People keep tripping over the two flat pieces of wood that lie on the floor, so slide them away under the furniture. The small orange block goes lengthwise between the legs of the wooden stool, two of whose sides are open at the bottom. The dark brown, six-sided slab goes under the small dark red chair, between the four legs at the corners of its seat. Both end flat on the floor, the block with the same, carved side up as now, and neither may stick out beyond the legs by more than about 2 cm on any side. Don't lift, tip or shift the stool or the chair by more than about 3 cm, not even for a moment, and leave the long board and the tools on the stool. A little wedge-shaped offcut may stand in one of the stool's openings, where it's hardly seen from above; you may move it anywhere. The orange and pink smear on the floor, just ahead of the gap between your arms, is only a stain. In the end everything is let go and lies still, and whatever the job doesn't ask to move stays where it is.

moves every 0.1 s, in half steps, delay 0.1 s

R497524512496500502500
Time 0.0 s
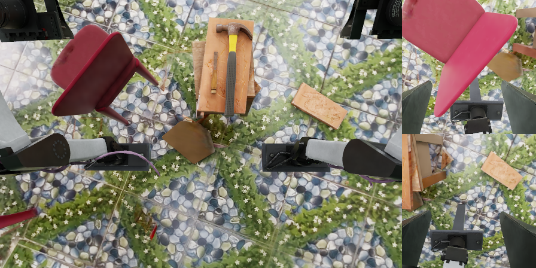C585 R587625315501587549600499499087 L410625318500588548600499501087

R494548524490500505500
R487598537479500509500
R481634547473500512500
R471662540467500516500
R466670532465502518500
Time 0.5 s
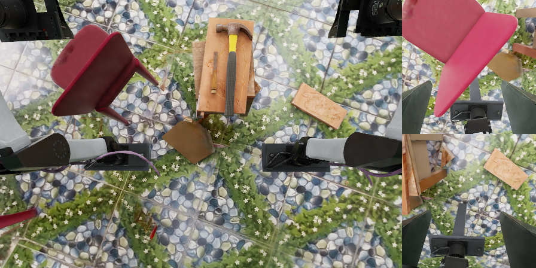C585 R586641322499591541600501500087 L410625318500588548600499501087

R461672519467502518500
R457672513471502518500
R456674503471504518500
R456674499473504518500
R458676493475506518500
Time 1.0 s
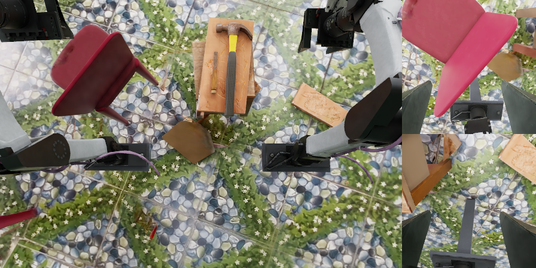C585 R581678328492597522600508498087 L410625318500588548600499501087

R459674489477506516500
R459674485481508517500
R459674485483510515500
R459672483487512515500
R457672483489512513500
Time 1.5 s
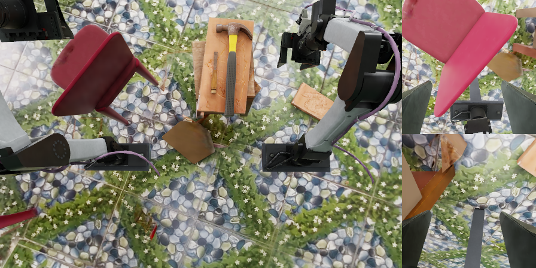C585 R576715330487598513599514494087 L410625318500588548600499501087

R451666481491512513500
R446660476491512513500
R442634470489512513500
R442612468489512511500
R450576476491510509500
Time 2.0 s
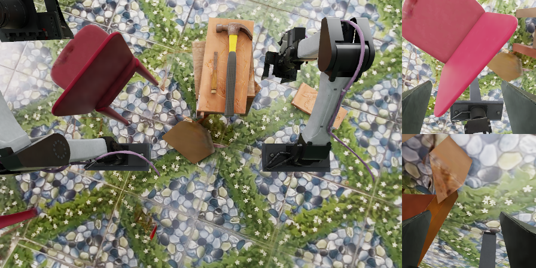C585 R569749328483598512598518488087 L410625318500588548600499501087

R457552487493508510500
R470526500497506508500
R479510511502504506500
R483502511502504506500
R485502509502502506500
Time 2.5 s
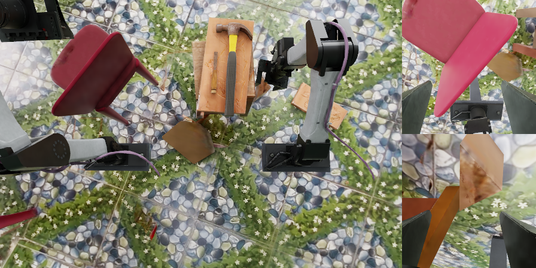C585 R564758324482598508597519484087 L410625318500588548600499501087

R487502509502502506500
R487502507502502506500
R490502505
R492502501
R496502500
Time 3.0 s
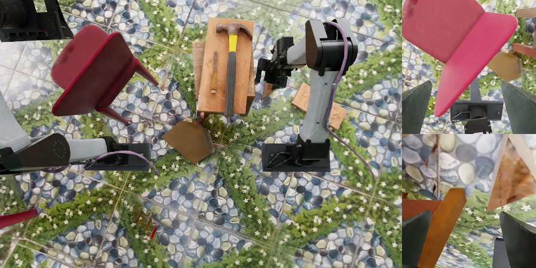C585 R563758325480598509596521483087 L410625318500588548600499501087

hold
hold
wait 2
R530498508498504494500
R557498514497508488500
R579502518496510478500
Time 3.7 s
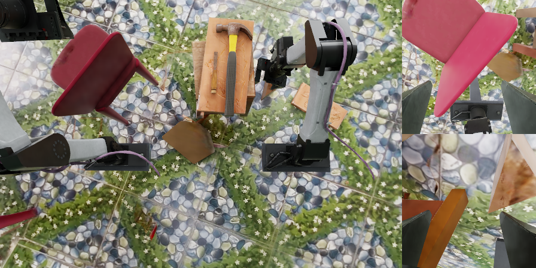C585 R563758326480597509596522482087 L410625318500588548600499501087

R595508515494512468500
R584526508493508463500
R570538503491506461500
R554550496492504469500
R545554491494504477500
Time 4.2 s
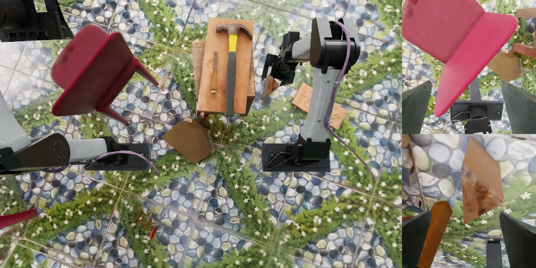C585 R574762331494600508597508475087 L410625318500588548600499501087

R535552488495502486500
R528550496499502490500
R526542500499502492500
R526536500499502492500
R518520499499500492500
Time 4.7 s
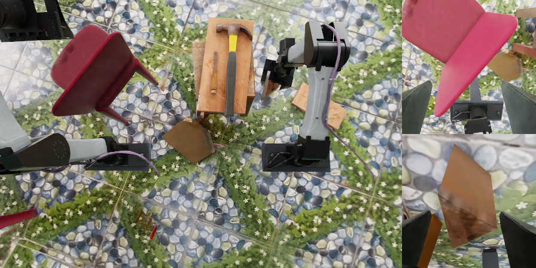C585 R576773330498600505597503475087 L410625318500588548600499501087

R508508499499498492500
R508500501501498492460
R512500499501498492460
R512500497498498494469
R510500495498498494483
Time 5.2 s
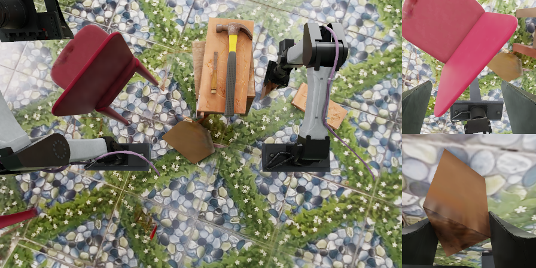C585 R577774330500600505597501475057 L410625318500588548600499501087

R508500497498498496483
R508500497498498496483
R508500497
R508500497
R508500497
R506500496
R506500496
R506500498
R504500498
hold
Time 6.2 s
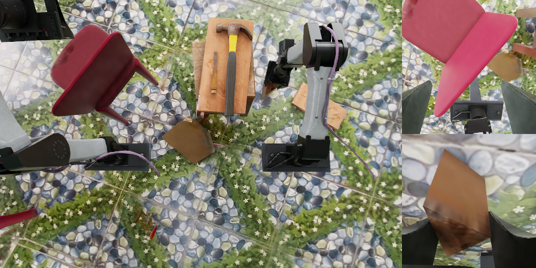C585 R577775330501600505597500475057 L410625318500588548600499501087

hold
hold
R500466498504500500490
R500432498508500499490
R498422464508500499490
R495418456512502503490
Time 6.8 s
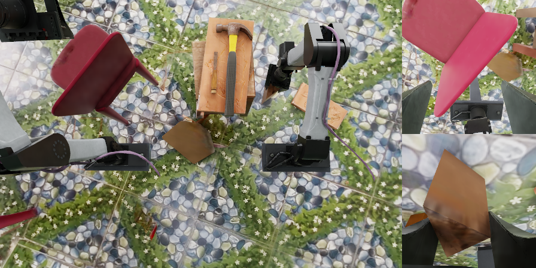C585 R578772324503600502597498476057 L410625318500588548600499501087

R492434443512502503490
R489452425508502505490
R490470413506502504490
R488478409504502504490
R487496395498502506490
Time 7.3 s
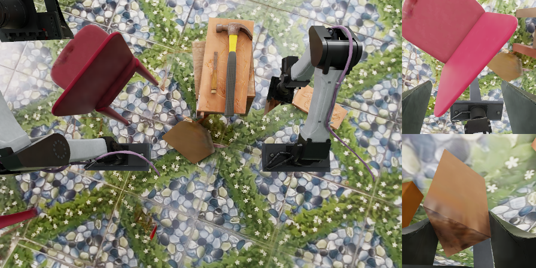C585 R578765306504600506597498476057 L410625318500588548600499501087

R488512379494502506490
R488522389494502506490
R488528391490502505490
R488526419492502505490
R489524451496502506490
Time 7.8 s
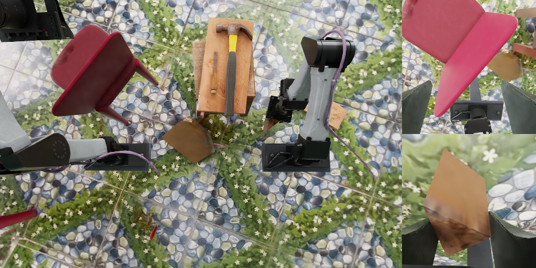C585 R577769287504600505597497476057 L410625318500588548600499501087

R492520473498502506490
R491518481498502506490
R492514505504500506490
R492510526508500505490
R492502526508500505490
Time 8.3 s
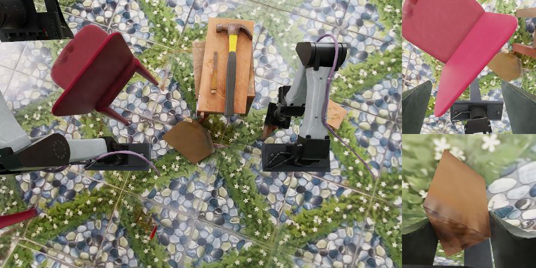C585 R577774281504600503597497476057 L410625318500588548600499501087

R492500522506502504490
R493500520506502504532
R493500520506502504532
R493500518506502504523
R491498509504502506500
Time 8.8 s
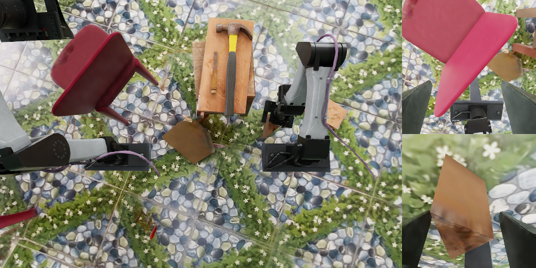C585 R577775283504600504597497476086 L410625318500588548600499501087

R491498507504502506500
R491498507
R494498504
R494498504
R496498504
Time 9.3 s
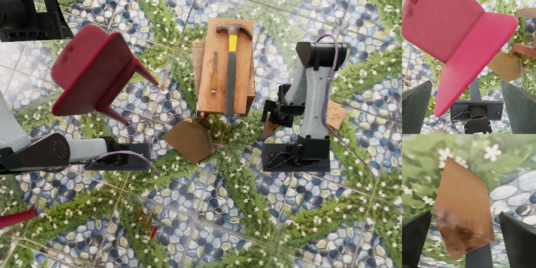C585 R577775284503600505597498476087 L410625318500588548600499501087

R498498502
hold
hold
hold
hold
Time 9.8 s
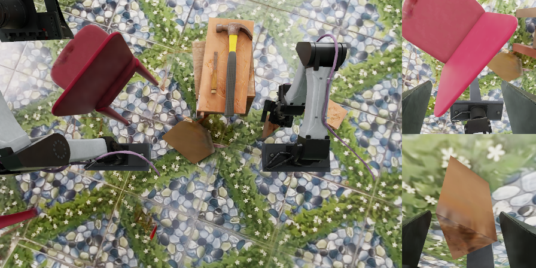C585 R576775284502600506597500476087 L410625318500588548600499501087

R502466524506502498500
R505434546510502499500
R529410572510522499500
R552406588510540499500
R590436590506564500500
R613468598506580500500
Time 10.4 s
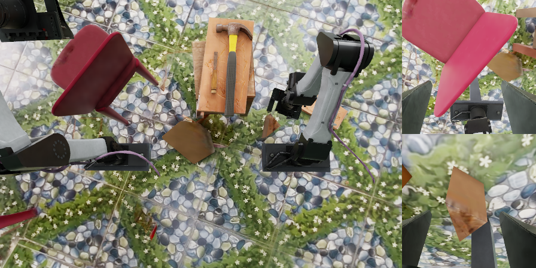C585 R582760295503600508593500464087 L410625318500588548600499501087

R636498588504588500500
R643508572502590500500
R647520544498588502487
R645534516494588504487
R643540488494586506492
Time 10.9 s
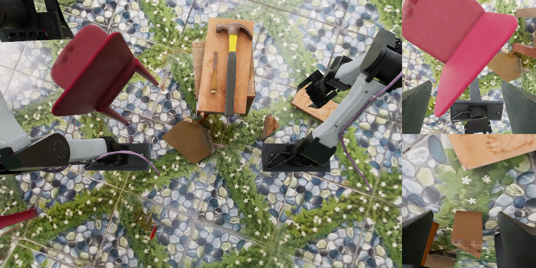C585 R612758311507599508557503418078 L410625318500588548600499501087

R648538478494586506500
R651536464496584504500
R649536456498582502500
R639542435496580504500
R632546423496578506500
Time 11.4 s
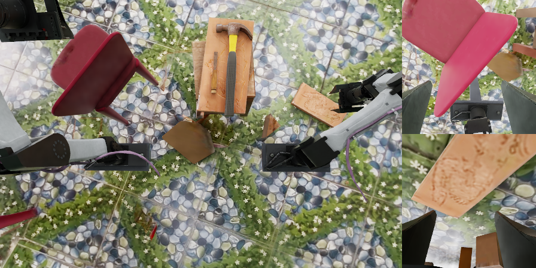C585 R646763305507600503502503400074 L410625318500588548600499501087

R616554414496572506500
R607558409496568506500
R580562419496556506500
R559566432496546506500
R531564456496530506500
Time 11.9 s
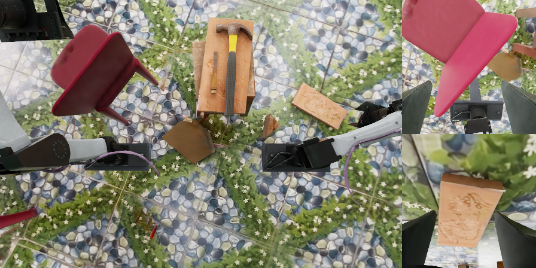C585 R672771288505600500457503410074 L410625318500588548600499501087

R514560475496518506500
R499544488496510506500
R492530493496506504500
R490520493496504504500
R490520493
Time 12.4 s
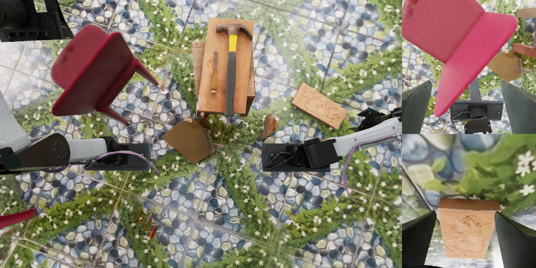C585 R677777284504600500448502414074 L410625318500588548600499501087

R490520493
R490520493
R486518493
R488514493
R496506496
